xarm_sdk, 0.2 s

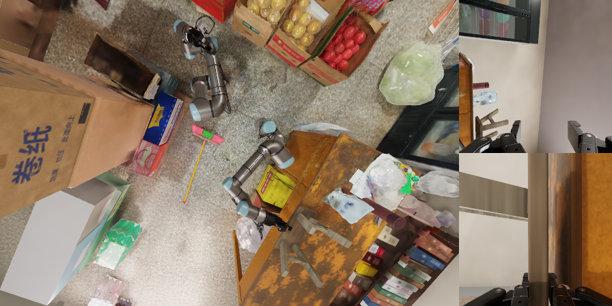R -438 -605 820, 25 -97 0, 0 0 -100, 24. L 29 338 705, -5 -81 59, -4 59 81, 60. Camera -206 97 1644, -13 -18 -97, 64 -77 6
right.set_servo_cartesian([-438.4, -605.2, 820.4, -90.1, 0.0, -165.8])
right.set_gripper_position(229)
left.set_servo_cartesian([29.0, 338.1, 705.2, 54.1, -3.3, -0.8])
left.set_gripper_position(582)

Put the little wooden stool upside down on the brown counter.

right.set_servo_cartesian([-438.8, -605.4, 813.6, -90.1, 0.1, -165.7])
right.set_gripper_position(2)
left.set_servo_cartesian([28.9, 338.2, 705.0, 54.1, -3.4, -0.8])
left.set_gripper_position(584)
